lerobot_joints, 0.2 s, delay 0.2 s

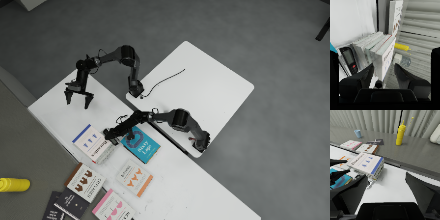R joints -41 78 -57 65 62 -94, 347 -363 245, 78 38 -50, 44 -90 0, 99. L joints -67 114 -78 -84 -41 -37, 351 -117 160, 87 -32 -37, 40 3 92, 52. Camera 338 294 1181, -29 -26 -92, -66 75 0
{"right_j1.pos": -41.4, "right_j2.pos": 78.4, "right_j3.pos": -57.2, "right_j4.pos": 65.2, "right_j5.pos": 62.2, "right_j6.pos": -94.4, "right_grip.pos": 99, "left_j1.pos": -66.7, "left_j2.pos": 114.2, "left_j3.pos": -77.9, "left_j4.pos": -84.2, "left_j5.pos": -41.1, "left_j6.pos": -36.6, "left_grip.pos": 52}

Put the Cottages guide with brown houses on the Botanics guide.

{"right_j1.pos": -41.4, "right_j2.pos": 78.4, "right_j3.pos": -57.2, "right_j4.pos": 65.2, "right_j5.pos": 62.2, "right_j6.pos": -94.4, "right_grip.pos": 100, "left_j1.pos": -68.4, "left_j2.pos": 113.5, "left_j3.pos": -75.2, "left_j4.pos": -85.3, "left_j5.pos": -43.2, "left_j6.pos": -37.2, "left_grip.pos": 52}
